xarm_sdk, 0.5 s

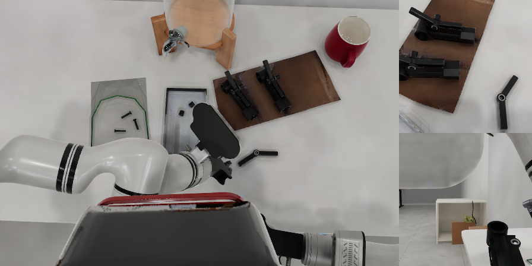R 117 -64 123, 19 97 -15, 98 -19 0, 30. L 265 -65 75, 27 -39 -88, -82 -58 1, 16. Camera 105 -15 796, 29 0 -96, -1 -100 0
right.set_servo_cartesian([117.2, -64.0, 123.0, -178.9, -81.5, 78.0])
right.set_gripper_position(409)
left.set_servo_cartesian([264.5, -65.5, 75.3, 179.7, -28.2, -54.7])
left.set_gripper_position(215)

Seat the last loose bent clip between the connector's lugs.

right.set_servo_cartesian([115.7, -61.2, 123.7, -241.3, -73.0, 141.7])
right.set_gripper_position(0)
left.set_servo_cartesian([256.8, -77.0, 68.3, 179.9, -25.8, -56.3])
left.set_gripper_position(228)
